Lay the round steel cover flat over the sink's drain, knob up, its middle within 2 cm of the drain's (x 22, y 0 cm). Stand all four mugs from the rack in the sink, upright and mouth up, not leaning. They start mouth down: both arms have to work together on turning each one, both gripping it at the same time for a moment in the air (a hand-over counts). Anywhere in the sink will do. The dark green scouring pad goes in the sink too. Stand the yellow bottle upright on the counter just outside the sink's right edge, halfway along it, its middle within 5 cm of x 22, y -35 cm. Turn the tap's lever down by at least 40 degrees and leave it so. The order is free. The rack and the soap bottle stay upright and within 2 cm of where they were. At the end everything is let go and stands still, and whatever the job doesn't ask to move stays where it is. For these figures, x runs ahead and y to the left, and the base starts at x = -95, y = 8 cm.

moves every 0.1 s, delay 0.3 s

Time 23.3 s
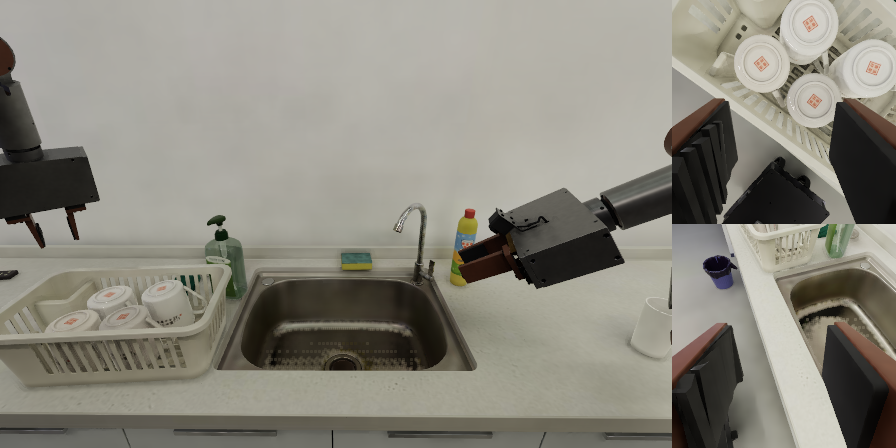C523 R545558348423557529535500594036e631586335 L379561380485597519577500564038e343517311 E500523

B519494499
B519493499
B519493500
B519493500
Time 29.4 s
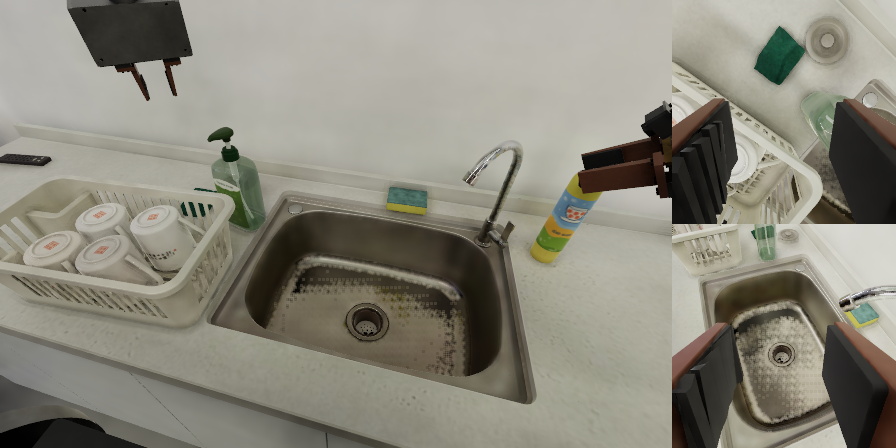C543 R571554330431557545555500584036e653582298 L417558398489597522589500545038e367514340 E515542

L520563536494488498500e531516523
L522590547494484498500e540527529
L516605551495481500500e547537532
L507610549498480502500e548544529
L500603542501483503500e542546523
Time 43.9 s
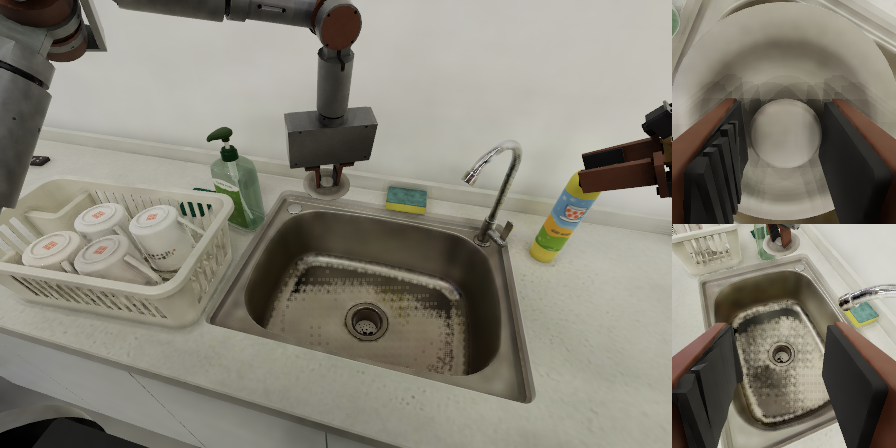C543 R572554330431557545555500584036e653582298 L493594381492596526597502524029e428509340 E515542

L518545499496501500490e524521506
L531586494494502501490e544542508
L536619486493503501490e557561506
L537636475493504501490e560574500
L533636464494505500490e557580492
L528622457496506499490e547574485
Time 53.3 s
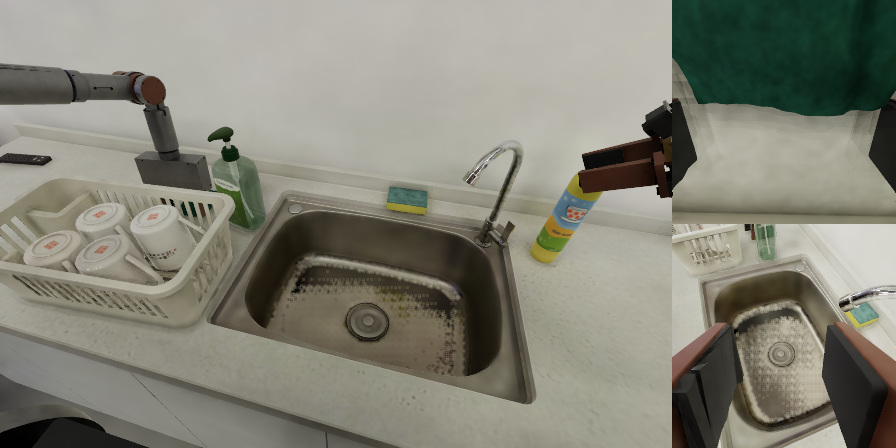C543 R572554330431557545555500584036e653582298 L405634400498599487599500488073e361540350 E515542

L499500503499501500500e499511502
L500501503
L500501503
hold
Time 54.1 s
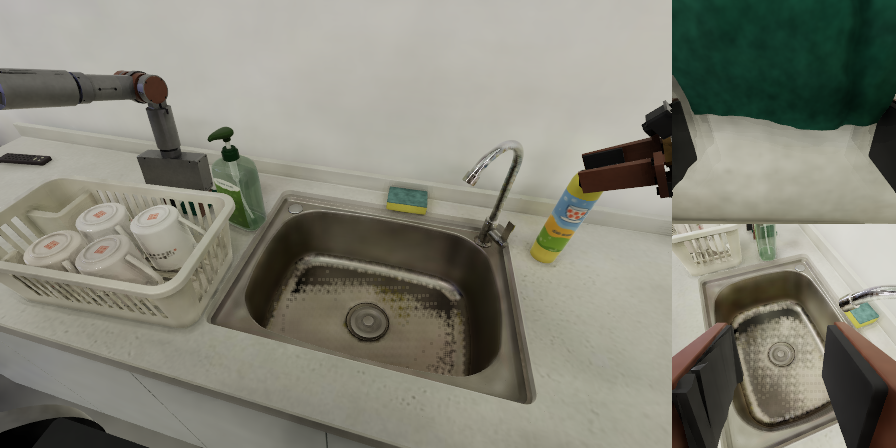C543 R572554330431557545555500584036e653582298 L405634402498599486599500488073e362543351 E515542

L500499500500501500490
L500500500500500500494
L500500500500500500495
L500499500500500500495
L500500500500500500495
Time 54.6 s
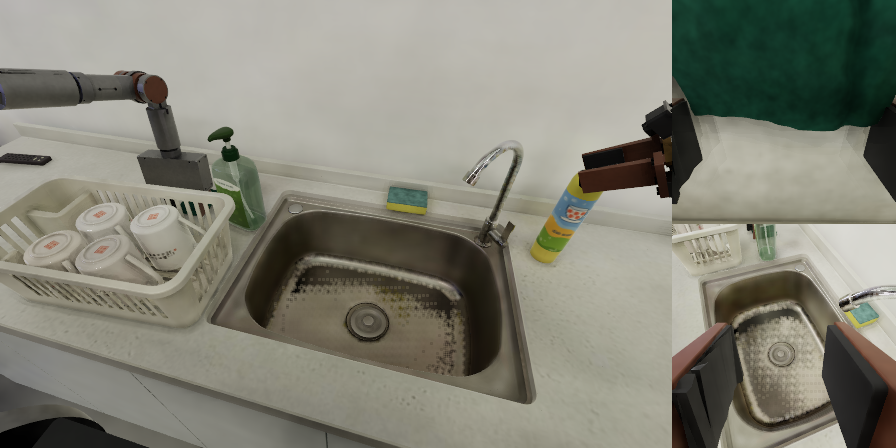C543 R572554330431557545555500584036e653582298 L405634402498599486599500487068e362543351 E515542

L501488500501500500460
L500477499
L501460500502500499490
L500448500503500499490
L501443502504500499490
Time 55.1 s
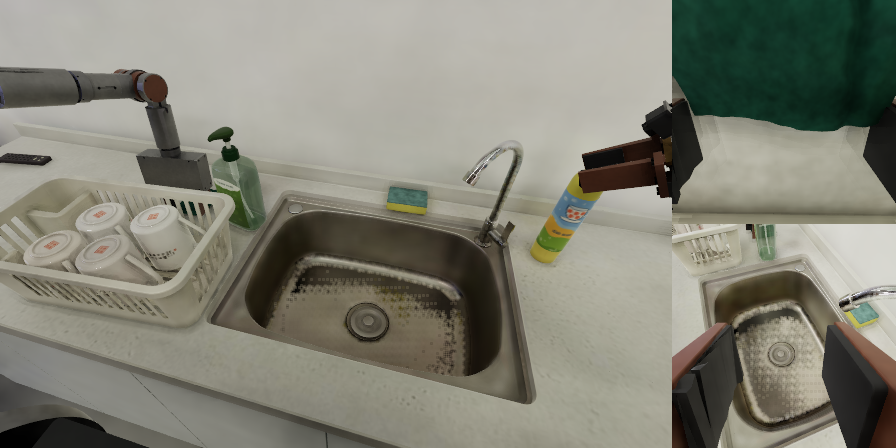C543 R572554330431557545555500584036e653582298 L405632401498599485599500487068e362542351 E515542

L501443502504500500490e496485492
L501443501504500500490e498485493
L501444501504500499490
L501443502504500499490
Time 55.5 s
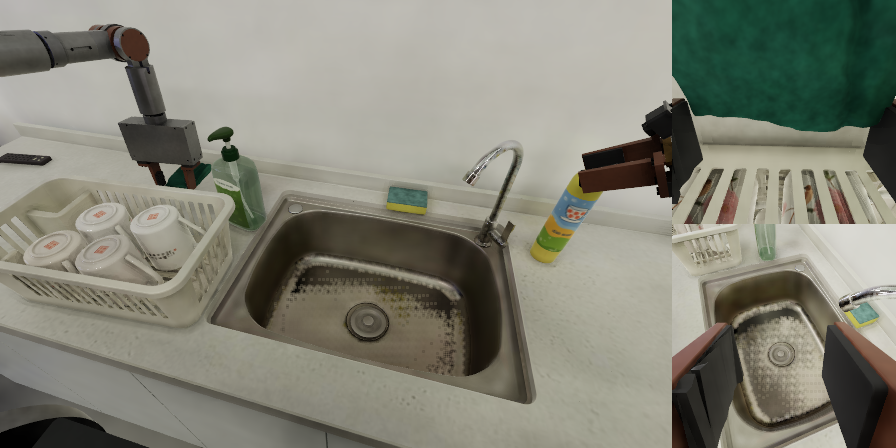C543 R572554330431557545555500584036e653582298 L404610401498599489599500487068e360534347 E515542

L501442502504500499490
L501444501504500500490
L501445501504500500490
L501457501504500500490
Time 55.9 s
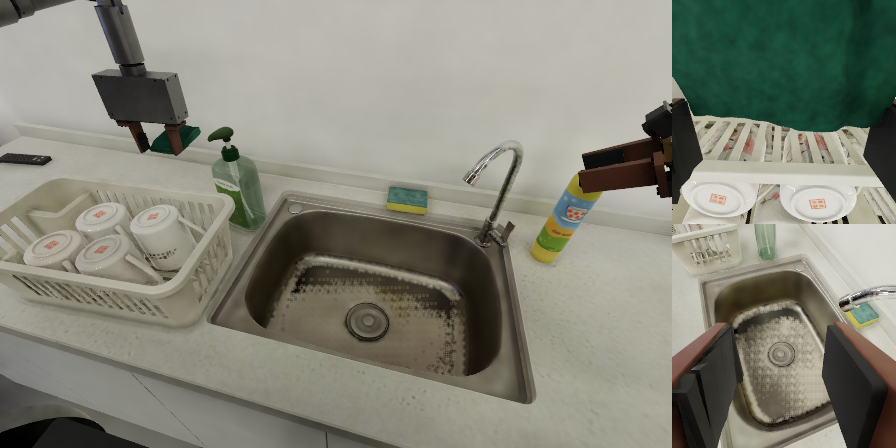C543 R572554330431557545555500584036e653582298 L404587402499600494599501487068e361526344 E515542

L501470501e506493499
L500485500e503500501
L501497500
hold
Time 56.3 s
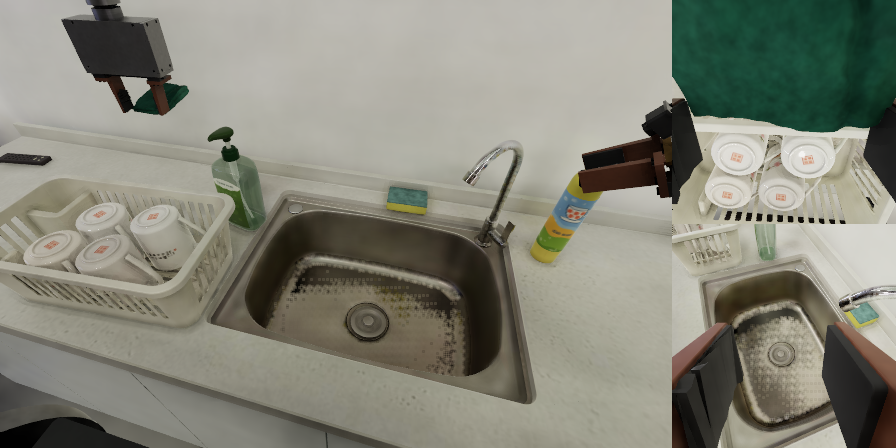C543 R572554330431557545555500584036e653582298 L404566402499600500599501487068e364518342 E515542

hold
L507499499e503498500
L527498497e514492501
L552497493500500499490e529484502
L574498486e543478501
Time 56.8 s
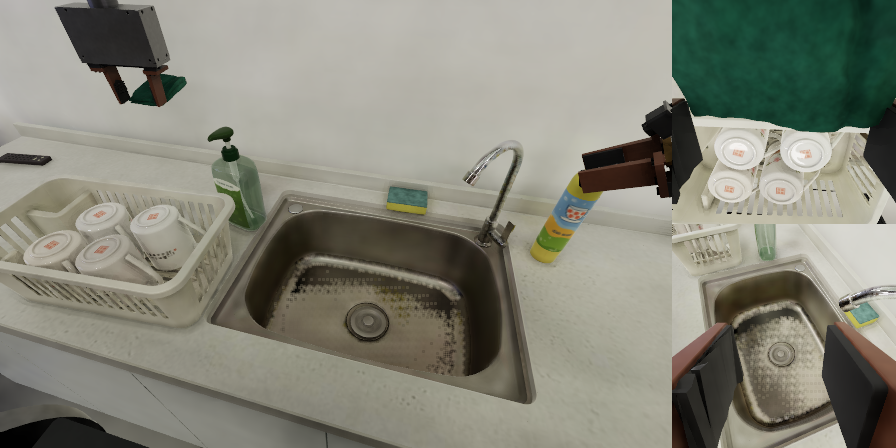C543 R572554330431557545555500584036e653582298 L405563402499600500599501487068e367517342 E515542

L587501478499499500490e555475499
L595506470498497500490e564475495
L596511463497495500490e568477490
L591516458497493501490e569481486
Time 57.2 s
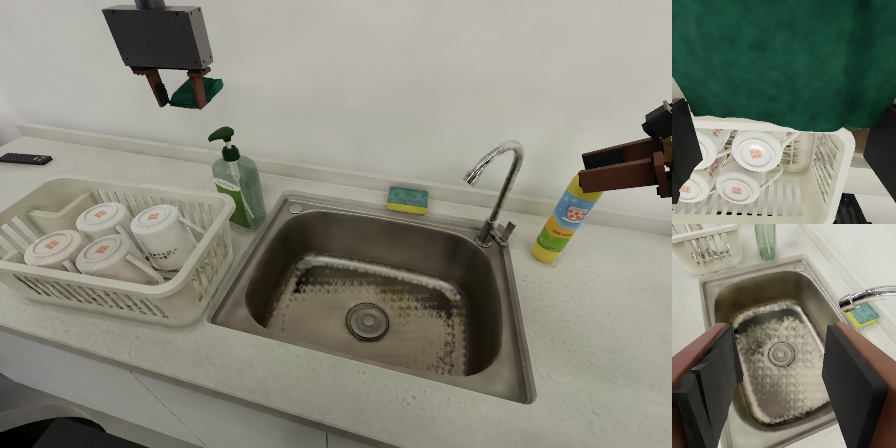C543 R572554330431557545555500584036e653582298 L430564398500600499599500488068e380511343 E515542

L582521457497492502490e567486482
L571523459497492502490e561490480
L556522465498492501490e550494481
L540518473499493501490e536497484
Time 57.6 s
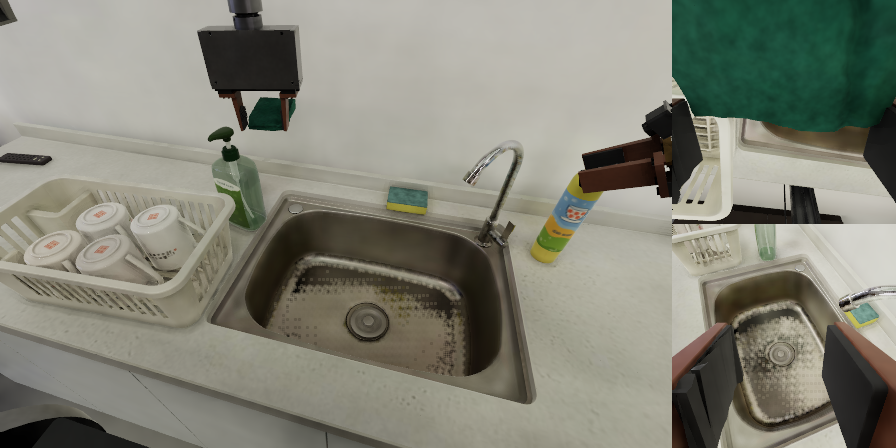C543 R572554330431557545555500584036e653582298 L471569383501600495600498498068e408503340 E515542

L522510484499495501490e522499490
L508504494e509500496
hold
hold
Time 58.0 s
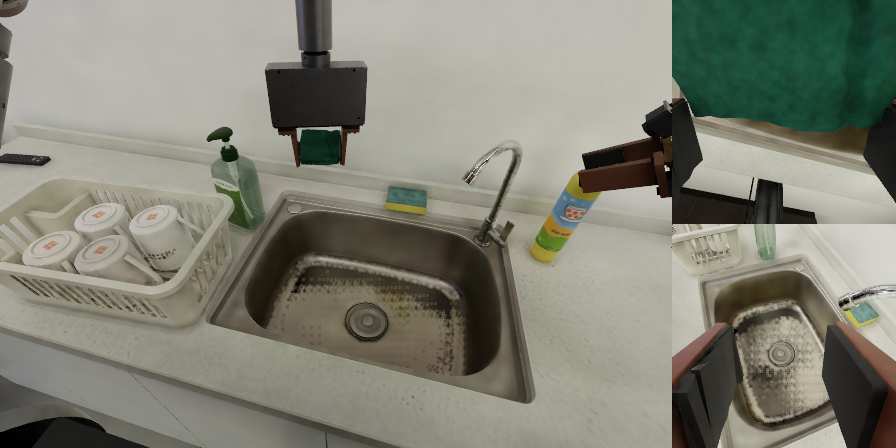C543 R572554330431557545555500584036e653582298 L493577370501600492600500509068e427500333 E515542

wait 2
L502506503e502504503
L505526510500499500490e506514511
L509551517499497500490e510528521
L511577520498496501490e514544529
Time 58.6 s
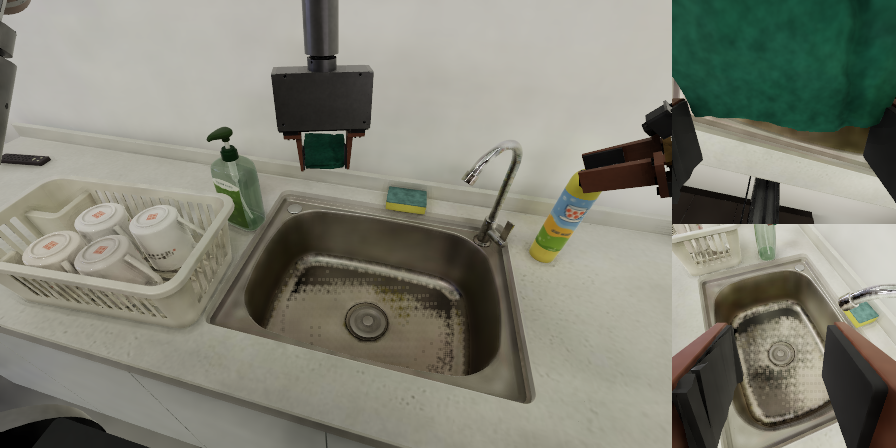C543 R572554330431557545555500584036e653582298 L494578369501600492600500510068e429501333 E515542

L510597519498495501490e515557533
L508611513498495501490e513566532
L505619505497495500490e512573528
L501622496497495500490e509577522
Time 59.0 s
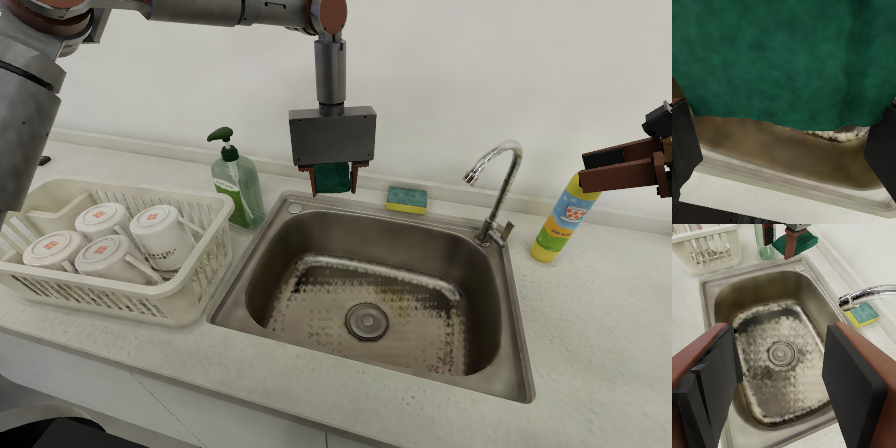C543 R572554330431557545555500584036e653582298 L498602378502600492599500515068e433515342 E515542

L495617488497495501490e505576516
L492606480497495500490e502571509
L491589477497496500490e499560504
L491567478497498500490e499546500
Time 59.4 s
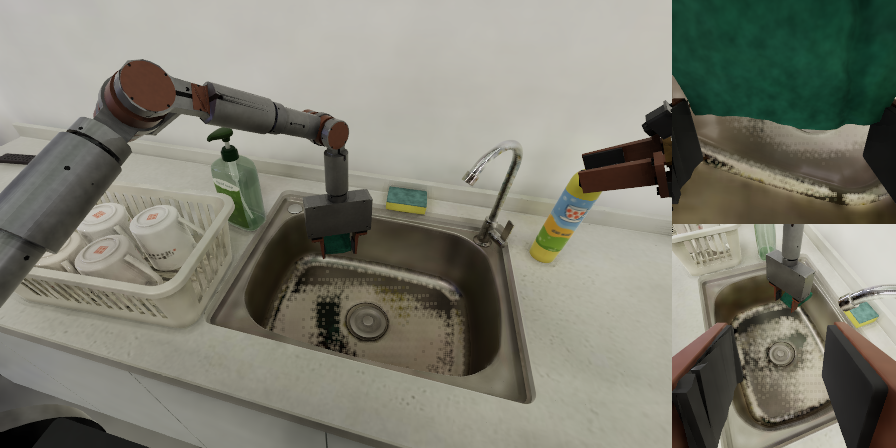C543 R572554330431557545555500584036e653582298 L500652380503599490597500523068e437544352 E515542

L495539486e499527499
L497515494e499510500
L500502499
hold
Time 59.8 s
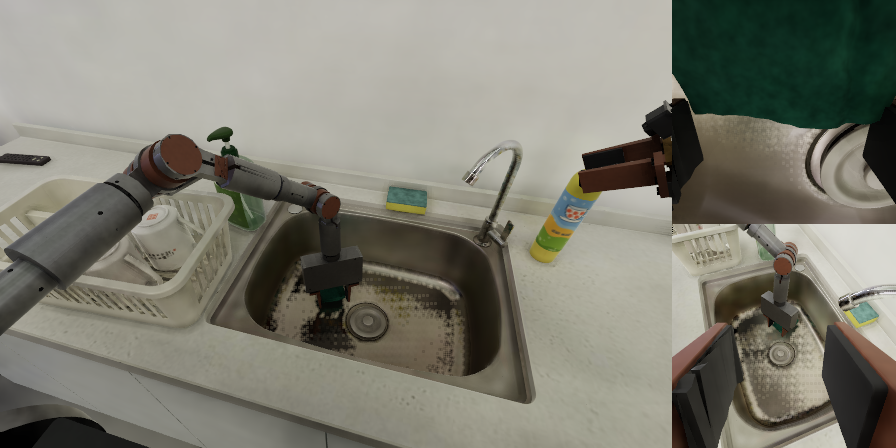C543 R572554330431557545555500584036e653582298 L496686371503599486596501527067e437567354 E515542

hold
hold
L500500500500499500514
L500500500500499500506
hold
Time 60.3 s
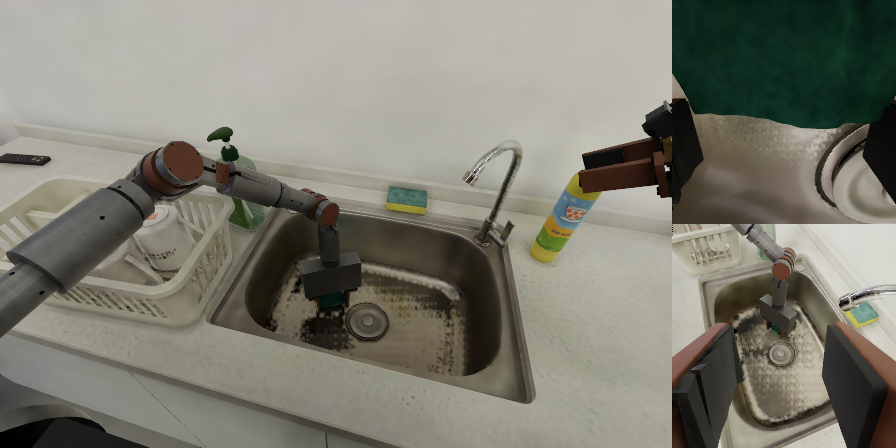C543 R572554330431557545555500584036e653582298 L496688370503599486596501527067e437569354 E515542

hold
hold
hold
hold
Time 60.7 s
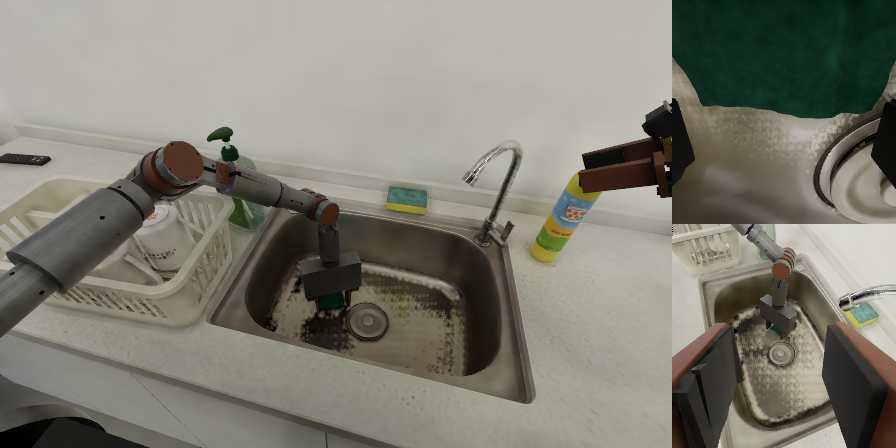C543 R572554330431557545555500584036e653582298 L496688370504599486596501528074e437569354 E515542

L500491500
L500482500
L501474501500500500461
L500470501500500500461
L501473501500500500481
L501478501500500500495
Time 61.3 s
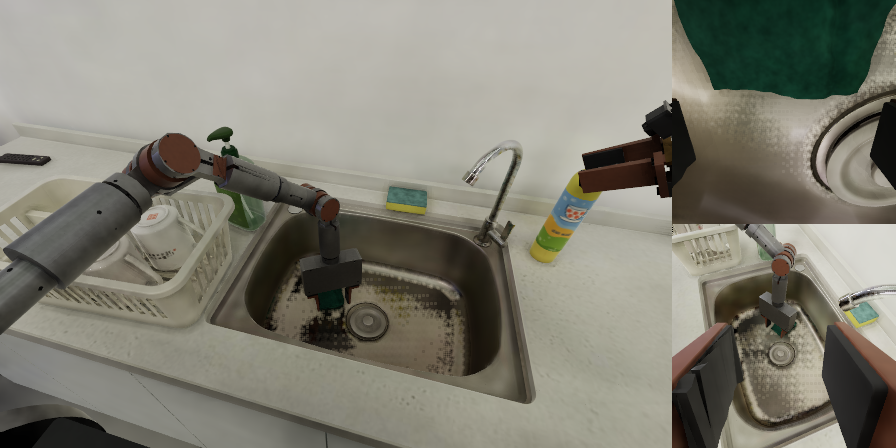C543 R572554330431557545555500584036e653582298 L496683370503599486596501528064e436565355 E515542

L500489501
L500496501
hold
hold
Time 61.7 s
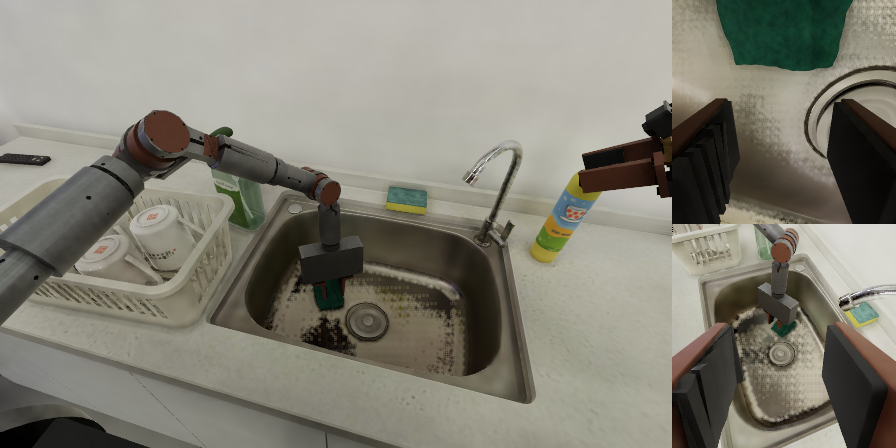C543 R572554330431557545555500584036e653582298 L497673371503599486596501528036e435558355 E515542

L500489500500499500500e496493501
L501458501499495500500e488476502
L501419501498491500500e477455502
L497387500498488500500e467440499
L490372494500488500500e460434494
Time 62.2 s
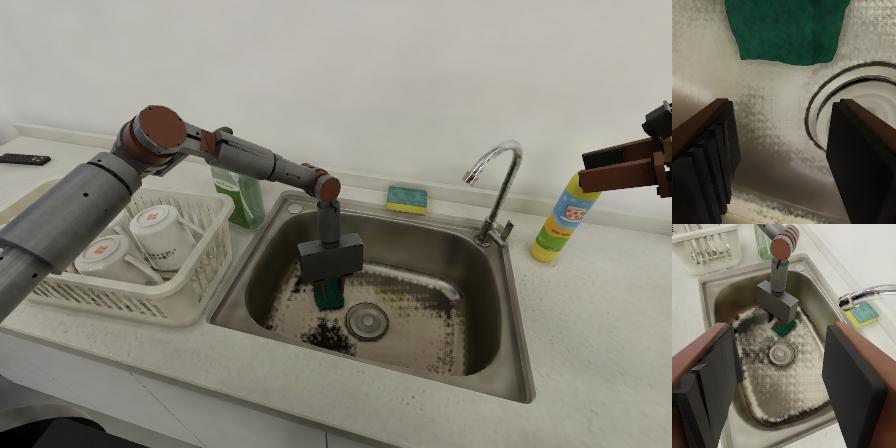C543 R572554330431557545555500584036e653582298 L496668370503599485595502530036e432554355 E515542

L482370488503490500500e456436488
L475383484504492500500e457444485
L475408485505493500500e464458485
L483444491504496500500e478475489
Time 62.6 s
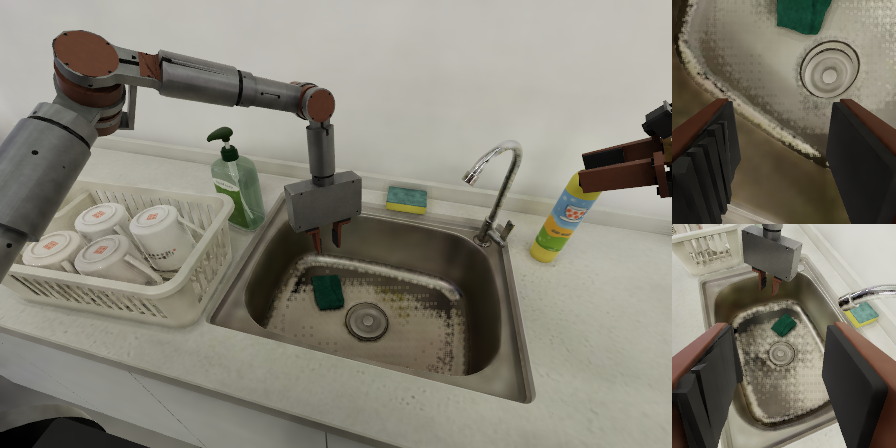C543 R572554330431557545555500584036e653582298 L493622368504599484589504546036e420532354 E515542

L494479496e492491495
L499496499
hold
hold
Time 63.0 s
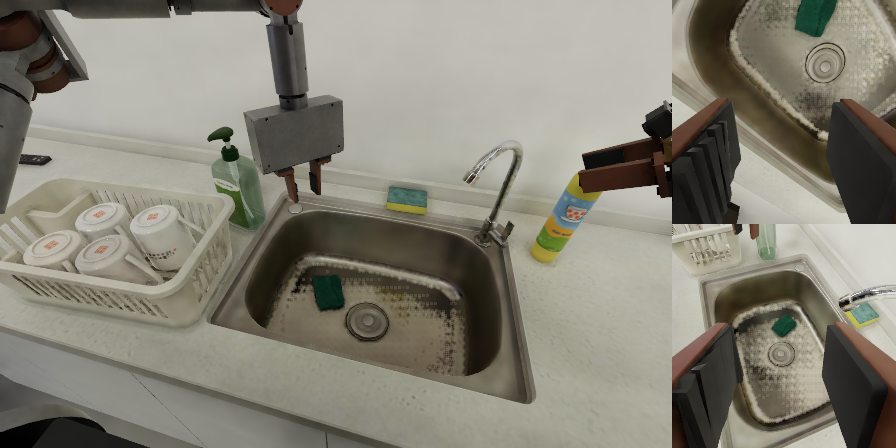C543 R572554330431557545555500584036e653582298 L484589363504599490585502553036e407515349 E515542

hold
L495499500500498500500e496499500
L482494501500494501500e484496499
L464487501500490503500e469494497
L448482500501486504500e455492495
L437481497501482503500e442494491
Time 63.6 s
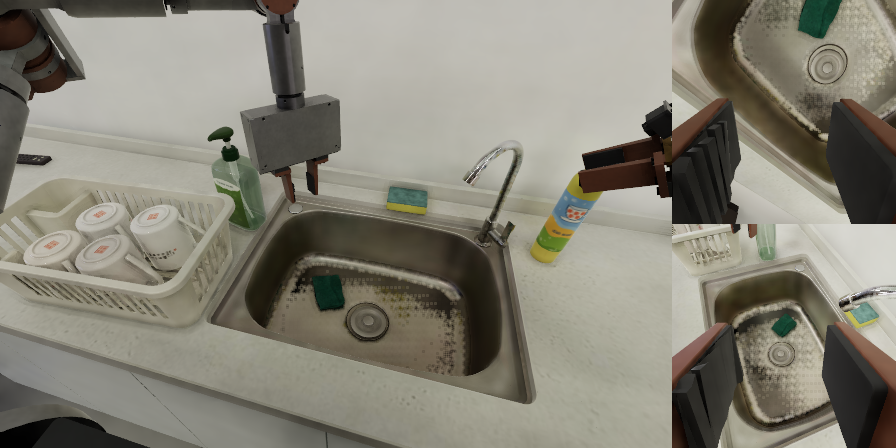C543 R572554330431557545555500584036e653582298 L482589363504599489583503556036e404515348 E515542

L429481492501480503500e433497487
L425483487502479503500e430503483
L426488482503479502500e428510480
L429493478503479501500e431517477
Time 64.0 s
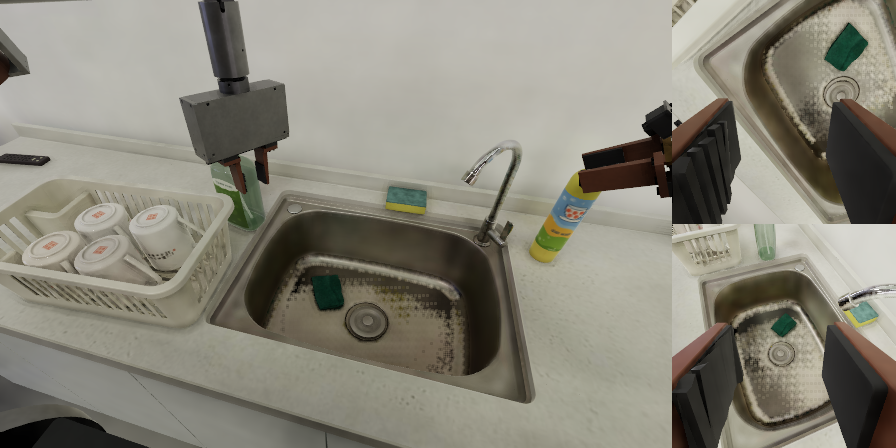C543 R572554330431557545555500584036e653582298 L459582361500600491568507573036e384513345 E515542

L435498477503480500500e436523476
L444503477503482500500e445527477
L454506478503484499500e455529480
L464507481503487499500e464527483
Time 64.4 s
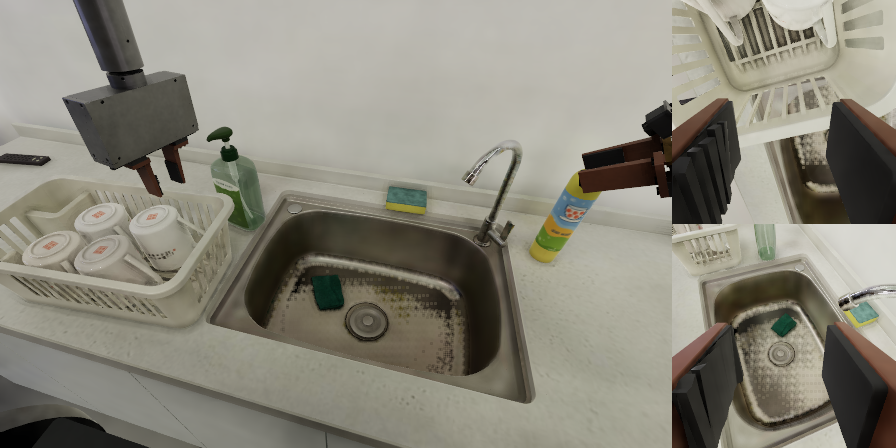C543 R572554330431557545555500584036e653582298 L428578352499600494540506591036e356518336 E515542

L475507486503491499500e475522487
L487504492502495499500e486513492
L495501497e495505497
hold
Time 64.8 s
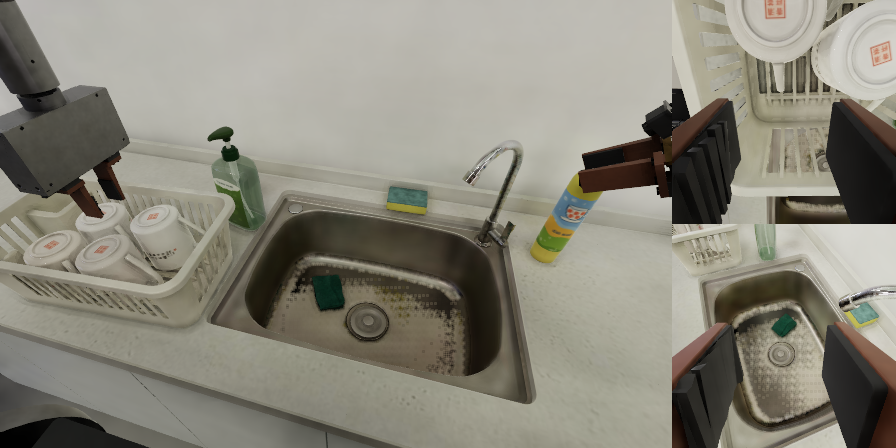C543 R572554330431557545555500584036e653582298 L410581343499600498519502598036e338528328 E515542

hold
hold
hold
L504517502e501505504
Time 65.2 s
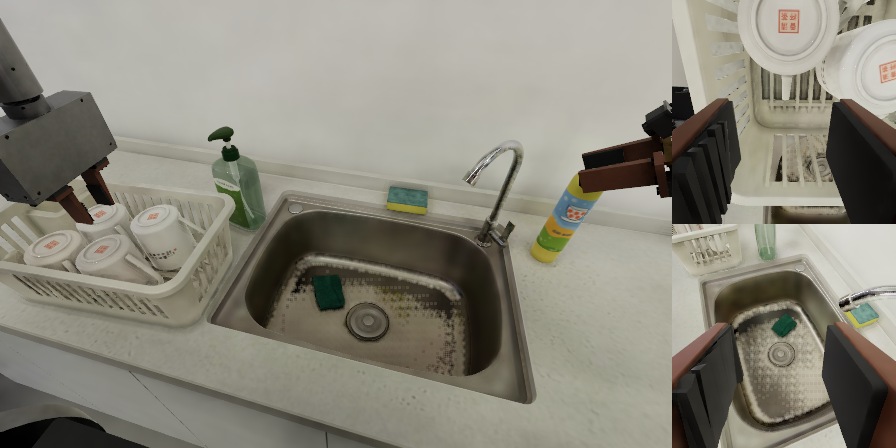C543 R572554330431557545555500584036e653582298 L407581341500600499516501599036e335532327 E515542

L510553504500500501500e502519511
L513578498499502501500e503529515
L509565492499503500500e501525511
L502529493e500511504
L500505498
hold
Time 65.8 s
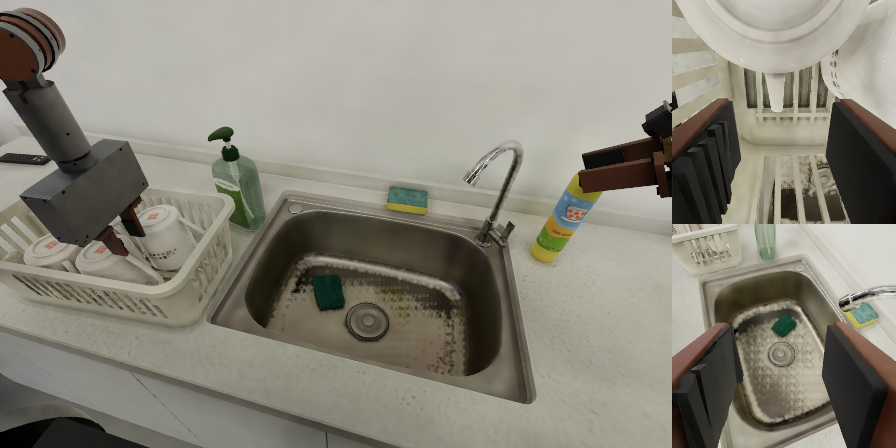C543 R572554330431557545555500584036e653582298 L412603342500600500518500598036e336538330 E515542

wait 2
L500506500
L499512500
L499509500
L499509500
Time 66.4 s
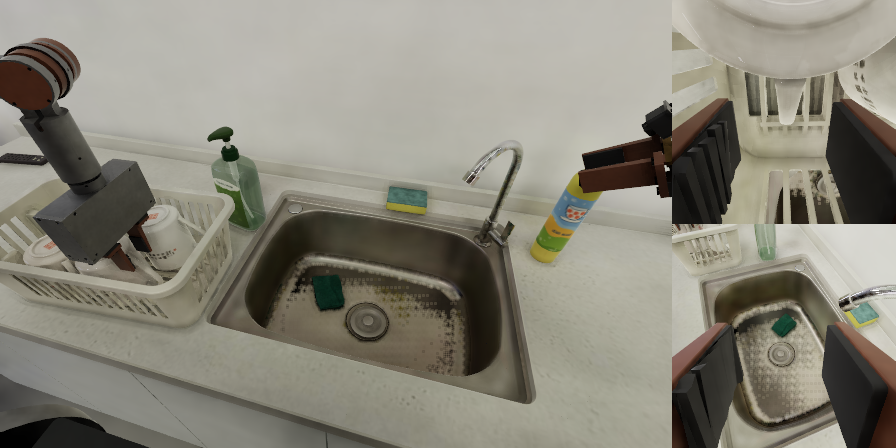C543 R572554330431557545555500584036e653582298 L412608341500600500519500598036e336541331 E515542

L499512501499500501500
L499508500499500501465
L500503499500500500465e500506501
L500500500500500500486e500506501
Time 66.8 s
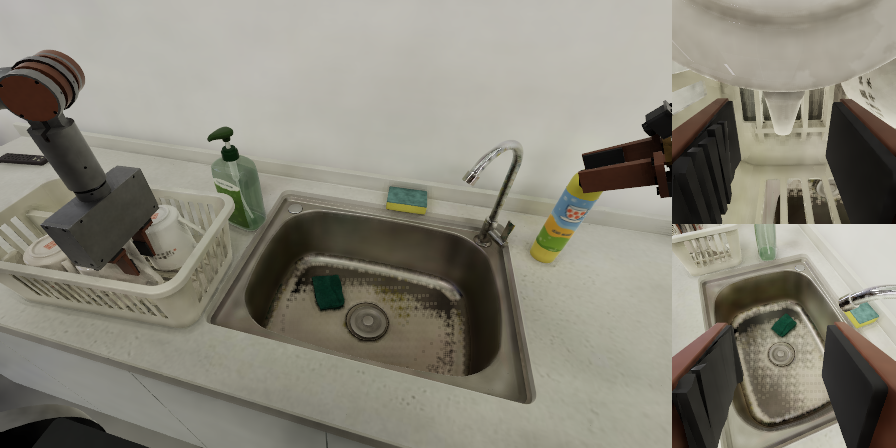C543 R572554330431557545555500584036e653582298 L412613341500600500519500598036e335543331 E515542

L499501500499500500490
L500500500500500500489
L500500500500500500489
L500488500
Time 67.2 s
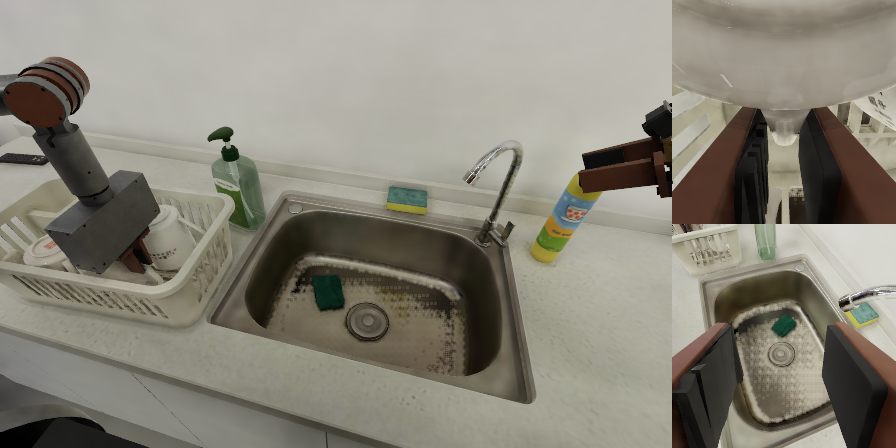C543 R572554330431557545555500584036e653582298 L412613341500600500519500598012e335544331 E515542

L500476500
L501459501
L501447501
L502442502
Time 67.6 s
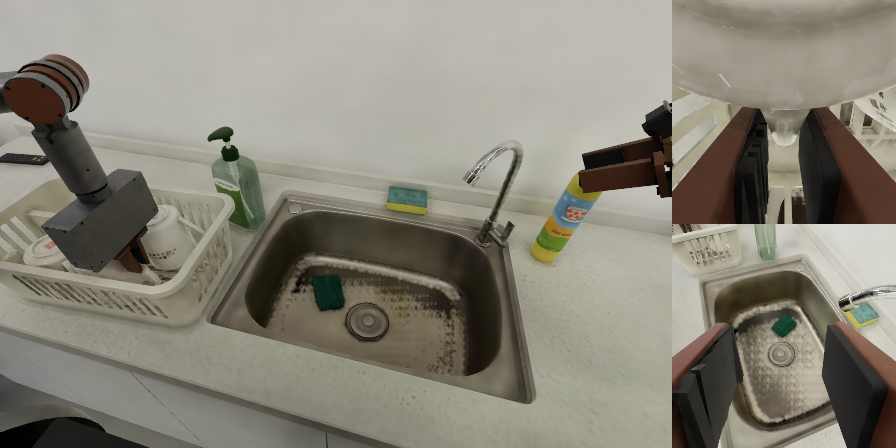C543 R572554330431557545555500584036e653582298 L411611341499600499518502598012e336543331 E515542

L502442502
L502442501
L501442501
L501442501e514475499
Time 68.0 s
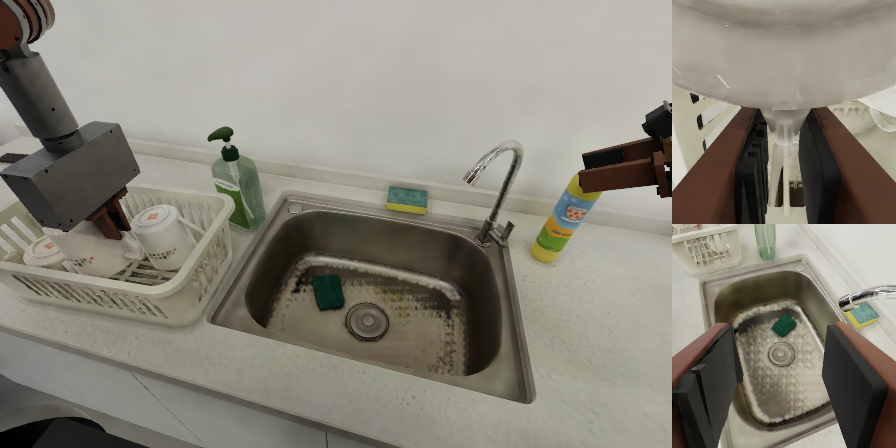C543 R572554330431557545555500584036e653582298 L411589341499600498518502598012e338535331 E515542

L502443501e515475499
L502457500
L501469500
L501485500
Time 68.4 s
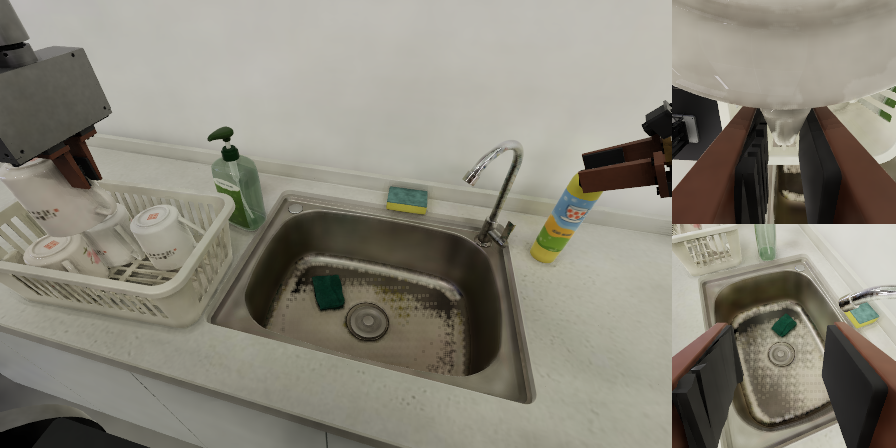C543 R572554330431557545555500584036e653582298 L411565341499600499518502598012e343525330 E515542

L501496500
hold
hold
L502501499499502499490e500501501
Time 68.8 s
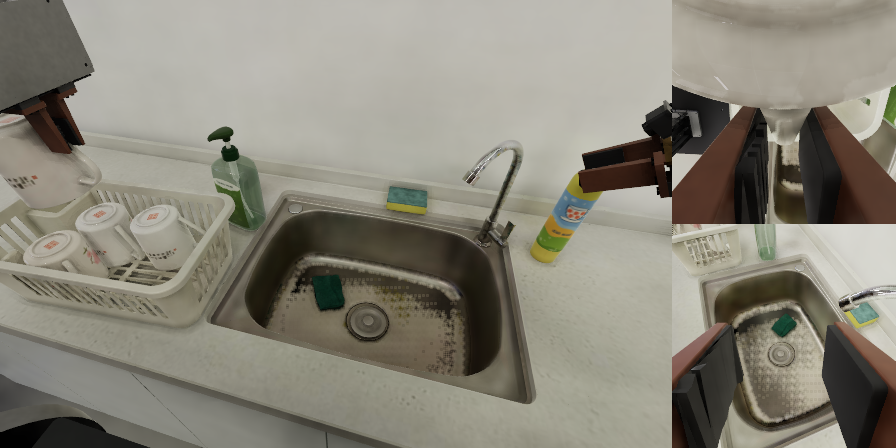C543 R572554330431557545555500584036e653582298 L412554342499600499518501598012e346519329 E515542

L508503497498505497490e500503502
L515506494495509494490e500506505
L522509491492513491490e500510507
L529510487490516487490e500513509
L533509483489519484490e500516509
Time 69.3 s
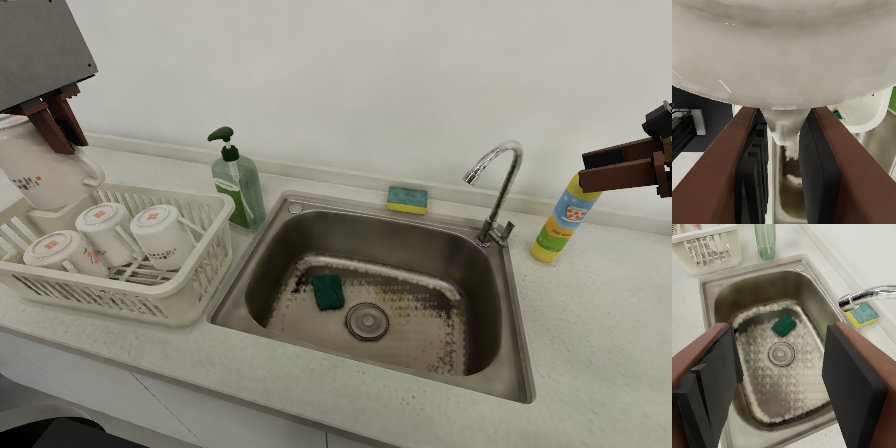C543 R572554330431557545555500584036e653582298 L414554341503600497524502597012e346520330 E515542

L537507481488520481490e500518510
L540503479488519478490e499521510
L540497479488518475490e498523510
L540490481488517472490e498524509
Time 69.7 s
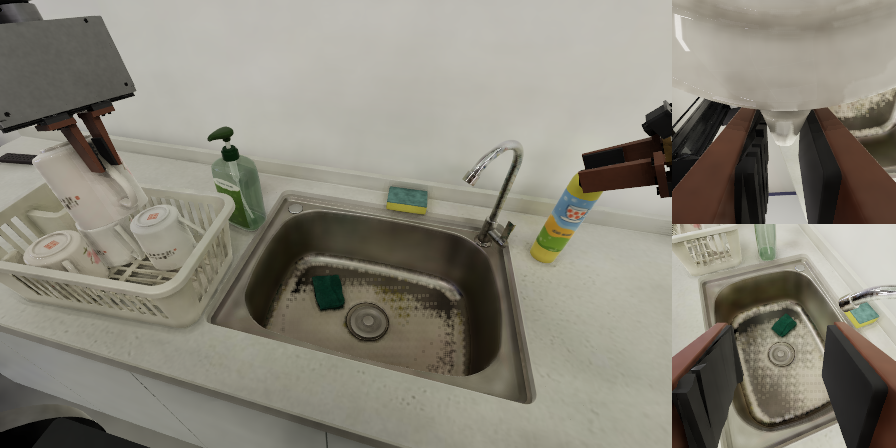C543 R572554330431557545555500584036e653582298 L428558335522595480550507587012e346525333 E515542

L540484484488514471490e497525508
L538479489488510470490e497525506
L535475497490506469490e495526504
L531473505491502469490e494526502
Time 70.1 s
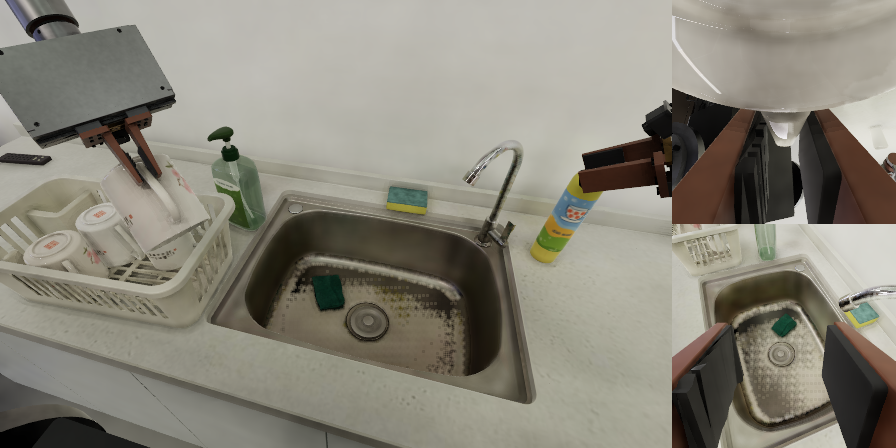C543 R572554330431557545555500584036e653582298 L446555326548576456572494569012e345535337 E515542

L526472513492499470490e493524501
L522473521493495473490e493522499
L518476528494492476490e494521498
L514480532495490479490e494519498
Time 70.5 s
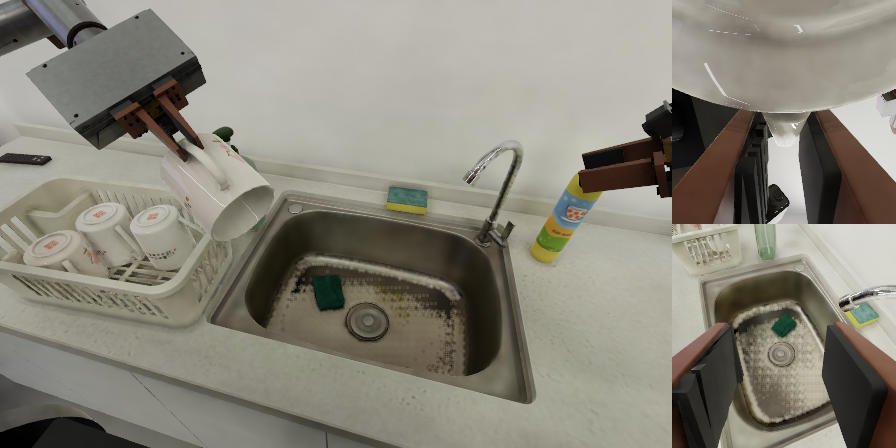C543 R572554330431557545555500584036e653582298 L462544327573540444568468566012e343546339 E515542

L510485534495489482490e494517497
L506490534496489486490e494514496
L504494532497490489490e495511496
L502497527498491492490e496509497
